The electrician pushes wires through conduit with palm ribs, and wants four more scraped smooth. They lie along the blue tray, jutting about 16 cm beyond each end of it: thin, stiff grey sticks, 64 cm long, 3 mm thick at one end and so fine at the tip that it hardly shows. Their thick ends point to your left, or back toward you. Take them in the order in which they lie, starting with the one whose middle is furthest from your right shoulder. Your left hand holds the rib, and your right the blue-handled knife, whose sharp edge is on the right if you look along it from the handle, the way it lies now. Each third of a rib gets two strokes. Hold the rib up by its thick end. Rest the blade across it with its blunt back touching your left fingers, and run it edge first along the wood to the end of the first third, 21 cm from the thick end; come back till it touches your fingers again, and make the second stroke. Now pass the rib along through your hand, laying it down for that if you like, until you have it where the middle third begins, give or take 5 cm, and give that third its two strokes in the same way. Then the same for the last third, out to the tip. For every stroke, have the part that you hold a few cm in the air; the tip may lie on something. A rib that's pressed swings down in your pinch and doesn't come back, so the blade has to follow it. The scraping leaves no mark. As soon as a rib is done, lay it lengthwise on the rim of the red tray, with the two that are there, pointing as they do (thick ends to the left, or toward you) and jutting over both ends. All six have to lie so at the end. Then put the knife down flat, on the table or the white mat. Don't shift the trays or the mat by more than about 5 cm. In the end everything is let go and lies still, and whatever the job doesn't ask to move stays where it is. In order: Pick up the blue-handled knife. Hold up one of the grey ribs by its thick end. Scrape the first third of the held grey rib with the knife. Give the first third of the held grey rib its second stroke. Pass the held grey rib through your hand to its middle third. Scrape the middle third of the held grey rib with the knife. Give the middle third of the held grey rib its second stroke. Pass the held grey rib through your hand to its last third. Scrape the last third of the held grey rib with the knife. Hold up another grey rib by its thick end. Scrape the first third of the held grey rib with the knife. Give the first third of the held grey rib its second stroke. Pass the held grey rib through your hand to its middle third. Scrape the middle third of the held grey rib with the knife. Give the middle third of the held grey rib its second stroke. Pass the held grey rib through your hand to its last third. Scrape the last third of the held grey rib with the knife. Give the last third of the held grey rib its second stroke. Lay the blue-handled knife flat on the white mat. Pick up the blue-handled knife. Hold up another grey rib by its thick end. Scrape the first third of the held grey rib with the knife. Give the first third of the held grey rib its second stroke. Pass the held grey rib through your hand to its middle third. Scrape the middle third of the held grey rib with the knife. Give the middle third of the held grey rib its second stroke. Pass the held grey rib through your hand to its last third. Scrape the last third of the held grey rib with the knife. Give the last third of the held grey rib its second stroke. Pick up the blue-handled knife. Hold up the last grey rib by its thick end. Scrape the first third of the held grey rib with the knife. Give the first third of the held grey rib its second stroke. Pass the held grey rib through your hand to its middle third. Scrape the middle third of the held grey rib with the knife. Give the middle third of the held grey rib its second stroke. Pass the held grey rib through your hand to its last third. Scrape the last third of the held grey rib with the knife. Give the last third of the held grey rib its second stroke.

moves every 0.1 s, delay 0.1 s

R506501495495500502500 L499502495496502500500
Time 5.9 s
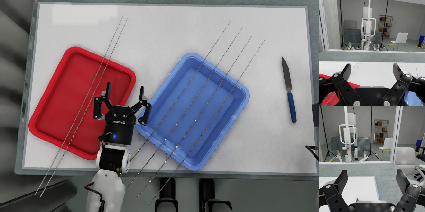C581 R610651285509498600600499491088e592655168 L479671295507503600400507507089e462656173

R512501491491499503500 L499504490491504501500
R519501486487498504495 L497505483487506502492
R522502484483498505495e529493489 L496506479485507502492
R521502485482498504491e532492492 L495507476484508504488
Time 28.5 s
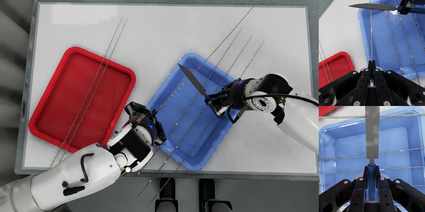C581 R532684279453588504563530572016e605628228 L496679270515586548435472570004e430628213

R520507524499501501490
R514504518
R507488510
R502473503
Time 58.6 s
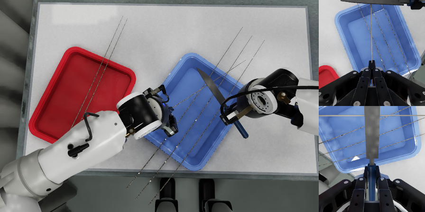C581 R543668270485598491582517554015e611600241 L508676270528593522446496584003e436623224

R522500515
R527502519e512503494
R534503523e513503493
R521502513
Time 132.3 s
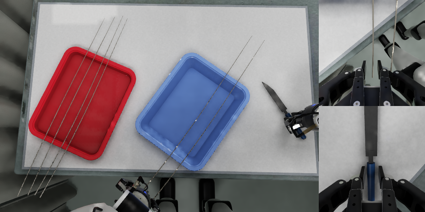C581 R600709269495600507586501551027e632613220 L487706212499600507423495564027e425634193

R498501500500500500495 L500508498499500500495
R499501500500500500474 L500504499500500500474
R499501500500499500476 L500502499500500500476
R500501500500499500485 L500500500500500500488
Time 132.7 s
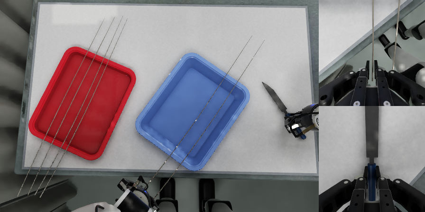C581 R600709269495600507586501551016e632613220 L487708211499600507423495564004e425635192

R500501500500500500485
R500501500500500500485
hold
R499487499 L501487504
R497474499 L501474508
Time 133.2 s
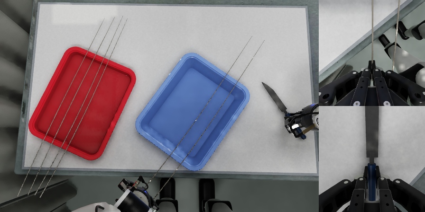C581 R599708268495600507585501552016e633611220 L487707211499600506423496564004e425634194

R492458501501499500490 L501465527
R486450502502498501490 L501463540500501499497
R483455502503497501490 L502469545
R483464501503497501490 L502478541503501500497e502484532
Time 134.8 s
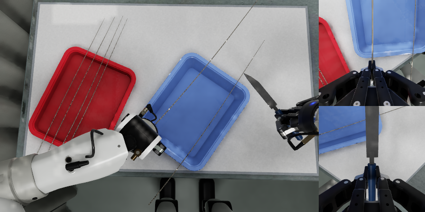C581 R572667266489598513579501561016e637598223 L491682255498599512427490568004e432618224

R465481498502496503490e487505512 L507491527511503501497
R478488498501497502490e491505507 L504495516506502500497
R476492498501497502490 L503497505507502498497
R470491497501497502490 L503498501510503497497e491495496
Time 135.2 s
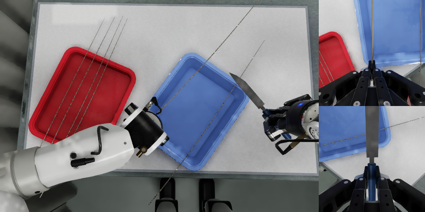C581 R562661265486598515577501564016e632599227 L493679263498597525429481568004e433615227

R463487496501496503490 L502500497511503496497e489496493
R477491498501497502490 L499498499507502498497
R476493498501497502490 L498500498504501498497
R469493497500497503490 L499500500505501496497
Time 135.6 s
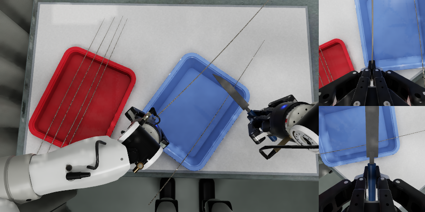C581 R551658264482597516575503566016e626600232 L495679264505593537431476568004e430614225

R461492496501496503490 L499501498505501496497
R476495498 L498500498503501498497
R475498498500498502490e483509507
R469500498500498503490e478513508
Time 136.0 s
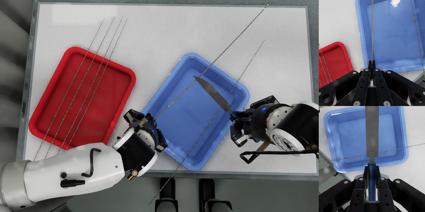C581 R539655263479596516573504569016e618602237 L495679264508591541431475568004e428615223

R461501495500496504490
R466507495500497503490
R470512496500498503490
R473517489
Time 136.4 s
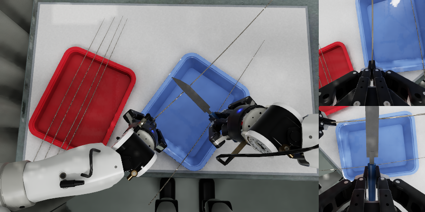C581 R527656262474595516570507571016e610606239 L495679264508591541431475568004e428615223

R475519483
R475521479
R477520480
R480517483
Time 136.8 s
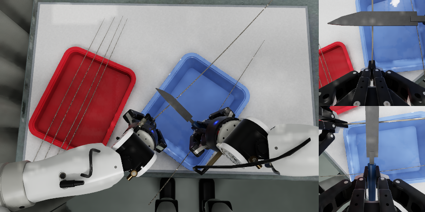C581 R516665255473595516570508571016e601612240 L495679264508591541431475568004e427615222

R484514487e484518495
R489509491e489515494
R491508491
R492507494
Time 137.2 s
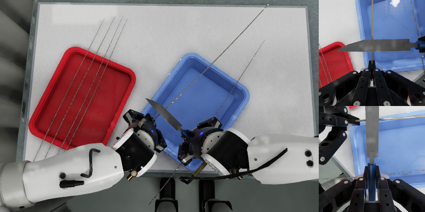C581 R512669252473595516570508571016e596618238 L495679264508591541431475568004e427615222

R492508494
R493507495
R494506496
R495505496e495511494
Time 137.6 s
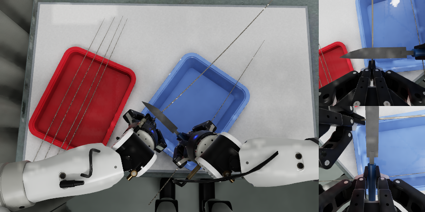C581 R509672250473595515570508571016e594620237 L495679264508591541431475568004e427615222

R495505496e495512493
R495505494
R497504496
R498502498
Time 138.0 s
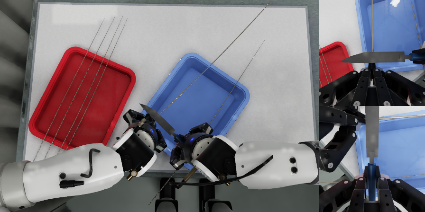C581 R508673249473595516569508572016e592623236 L495679264508591541431475568004e427615222

R499501499
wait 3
L502499502500500500509
L504498503
L504498503
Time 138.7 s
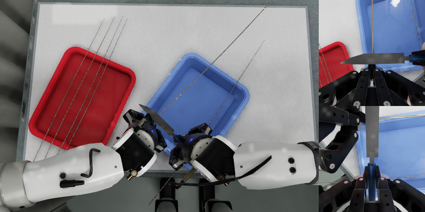C581 R508673249473595516569508572016e592623236 L495679264508591541431475568004e428615223

L502499502
L502499501
L502499501
L502499501
L502499501
L501499501
hold
R504499504
R509498509
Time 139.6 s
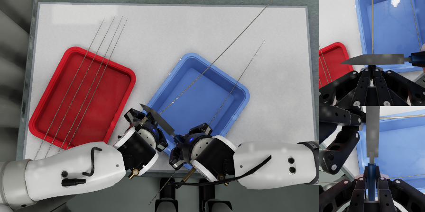C581 R508673249473595515569508572016e593623236 L495679264508591541431475568004e428615223

R518496517
R524495524
R527496529
R528497531
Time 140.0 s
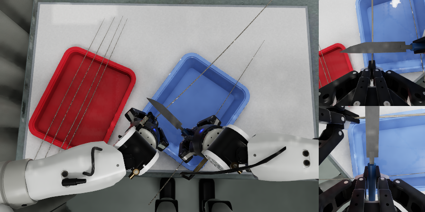C581 R515672255472595514568509573016e599620236 L496678265509591542431475568004e428615223

R522498524
R522498523e515499496
R525499526e516498495
R524500524
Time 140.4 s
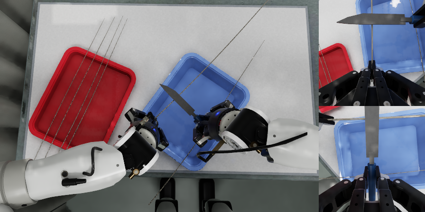C581 R524671264472595514568509573016e605618235 L496678265509591542431475568004e428615223

R523500524
R525500527
R523500524
R523500524500501500490
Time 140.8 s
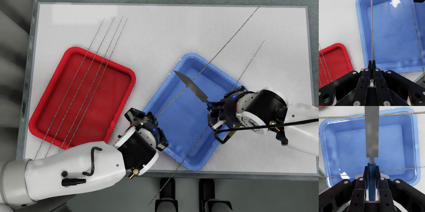C581 R532672273473595514568509572016e610616234 L496678265509591542431475568004e428615223

R525500527
R524500526
R518500520
R503494502
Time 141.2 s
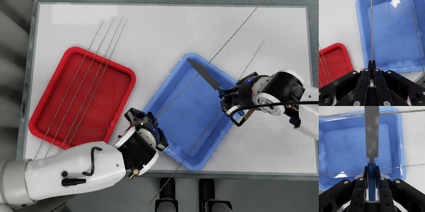C581 R540673281472595513568509573016e612615234 L496679264509591541431475568004e428615223

R491488488
R480492479
R477498478e491512497
R475502474e488515497
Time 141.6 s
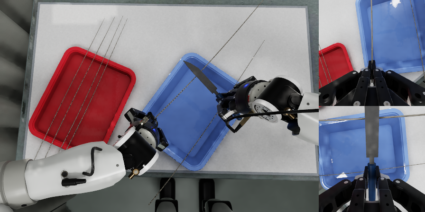C581 R535670275473595515569508572016e611615234 L496679264509591541431475568004e428615223

R483502484
R484503484
R480505480
R474507474
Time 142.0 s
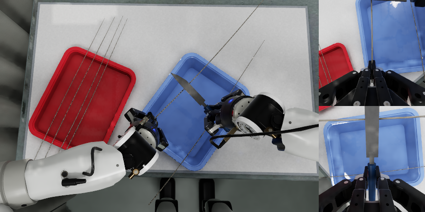C581 R527671267473595515569509572016e607619234 L496679264509591541431475568004e428615223

R483504484
R484505484
R482506483
R480506480
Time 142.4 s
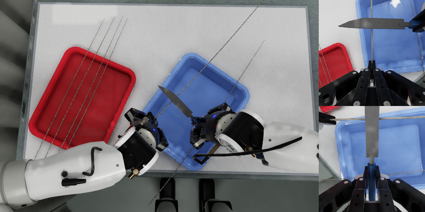C581 R517673258473595514569509572016e601623234 L496679264509591541431475568004e428615223

R484504485
R490503491
R492502493
R493502494
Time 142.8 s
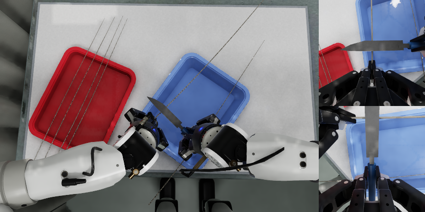C581 R513674254472595514568509572016e596625233 L496679264509591541431475568004e428615223

R493502493
R495501495
R495501496
R495501496e496506496
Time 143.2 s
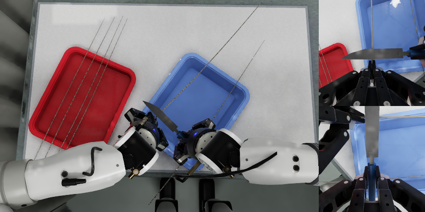C581 R509675251472595514568509572015e594626233 L496679264509591541431475568004e428615223

R496502496e496507495
R496501496
R497500498
hold
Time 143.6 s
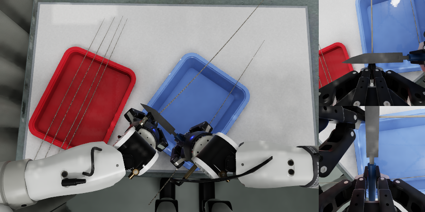C581 R508675250473595514569509572016e592627232 L495679264508591541431475568004e428615223

hold
hold
hold
R504501505497499503490
R509501510495499505490
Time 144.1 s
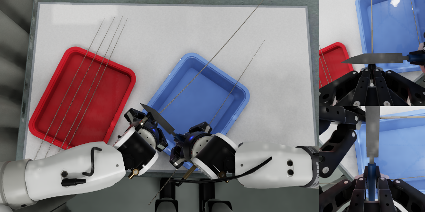C581 R508675249472595513568510573016e593628232 L495679264508591541431475568004e428615223

R518503519495500504490
R524504525496500504490
R527506529496501504490
R528508530496501503490
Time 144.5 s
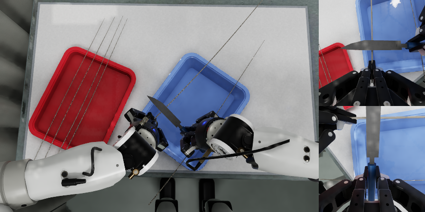C581 R514676255464593505564520574016e599627231 L495679264508591541431475568004e428615223

R521506523497501501490
R521506523498501501490
R523507527498500503490
R523507525
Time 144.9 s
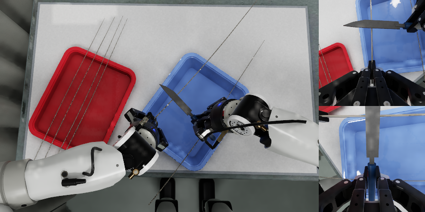C581 R522679264461592500562527574016e604626230 L495679264508591541431475568004e428615223

R522507525499502501490
R523508527498501502490
R522507525
R520507524499501501490
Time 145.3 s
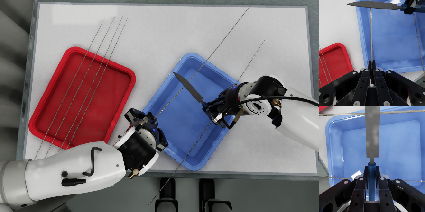C581 R531683274458591497561531573016e605624231 L495679264508591541431475568004e428615223

R521509526498500502490
R519507524
R514505519
R507490511
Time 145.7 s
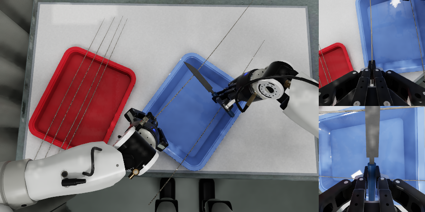C581 R537686281457590495560533572016e604622233 L495679264508591541431475568004e428615223

R503475504
R501466499501501498490 L496503493500500497500
R501465495502502496490e513495498 L491507486501499495500
R499467494503501496490e510496498 L487510482501499496500
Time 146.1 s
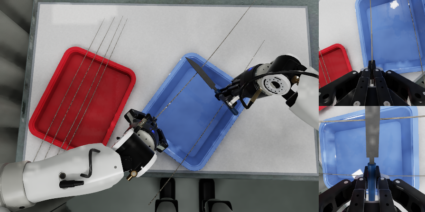C581 R537675280459591496562531572016e607620234 L495679262512590543430477568004e425615220

R497471489503501495490 L485513477501499494500
R496472484503502493490 L482516472501498492500
R495473483503502492490 L478518469501498493500
R495478482503502491490 L479520470501498494500
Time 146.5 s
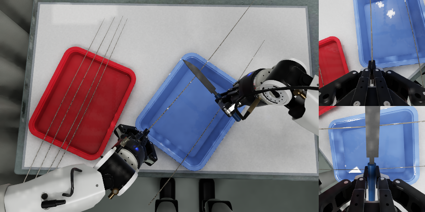C581 R535665274466594498565525572016e609618234 L491683255520586546427482566004e418615210

R494481480504502491490 L480522469500498494500
R492483479504502491490e496480512 L480522469500498493500
R492487481503501492490e494477514 L480524469499498494500
R494488486504501492490 L480527470499498496500
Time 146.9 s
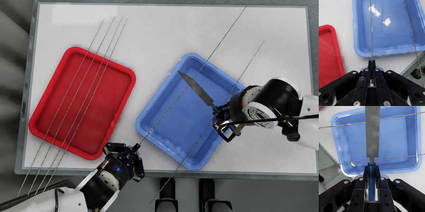C581 R531660265479598502570513570016e608613237 L484690245529582549424488564004e412613198

R496491489503501494490 L484523476499499497500
R498495496501501497490 L487521480498499498500
R500498501e501483506 L490520485498498498500
R501499502e503481506 L492518486
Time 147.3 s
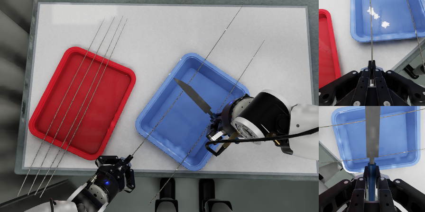C581 R529658261485599504571508570016e605609240 L479698238532581550423492563004e409613192

R504497505 L494513490
R503498504 L497511493
R502499503 L498511495498500500500
R502500502e503488503 L499510495
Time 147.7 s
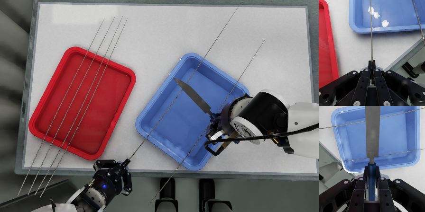C581 R530657261486599505572507569016e605604242 L477704235532581549422494562004e410614190

Re502486504 L499508496
R502499503 L499508495
L499508496
L499508496498500501500
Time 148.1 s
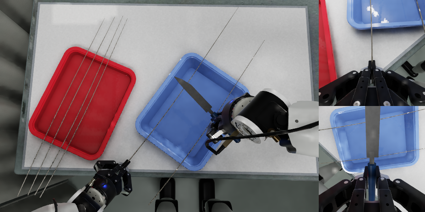C581 R530657262486599505572506569016e606602242 L477706234532581548422494562004e410615190

L500507497
L500504498e501504496
Re501492502 L500502498
Re501493502 L499502497
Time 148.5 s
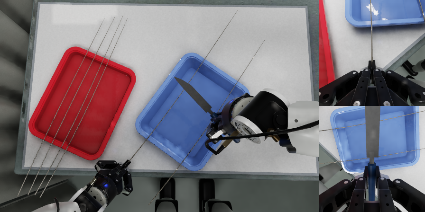C581 R530657262486599505572507569016e606601242 L477708234532582547422494562004e411616190

L499502498
hold
hold
hold
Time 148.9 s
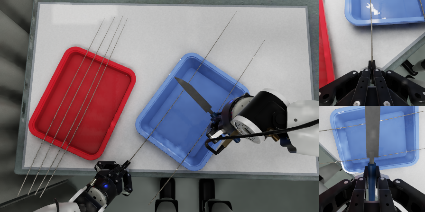C581 R530657262486599505572506569016e605600243 L477708233531582547422494562004e411617190

hold
hold
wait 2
L500500500498500501500
L500500500497500502500
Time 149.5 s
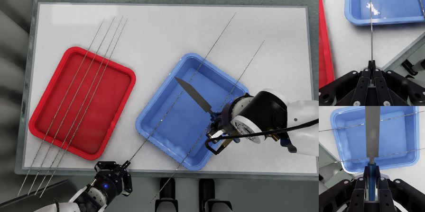C581 R530657262486599505572507569016e606600243 L477708233531583546422494562004e411617190

hold
hold
L500500500499500500514
L500500500499500500511
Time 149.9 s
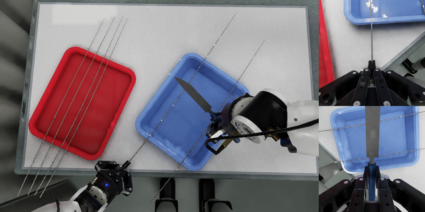C581 R530657262486599505572507569016e606600243 L477708233530584545422495562007e411617190

L500500500500500501507
hold
hold
hold
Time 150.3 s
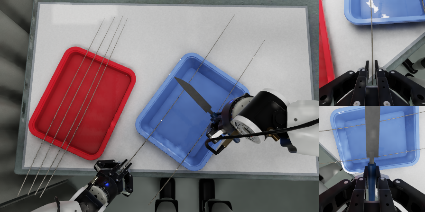C581 R530657262486599505572507569016e606600243 L477708233530584545422494562014e411617191

L503490503499500501500
L506479508498499502500
L512478520497499503508
L517483527495499504508
L521485529496499503506
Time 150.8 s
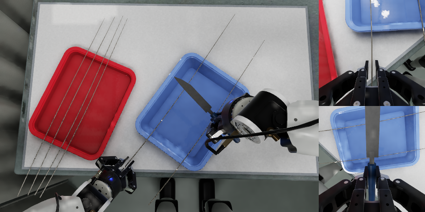C581 R530657262486599505572507569016e606600243 L480702238525589539422495562021e413617196

L522488530496499504500
L523492531495498505500
L524493532495498504500
L524496531495499504500
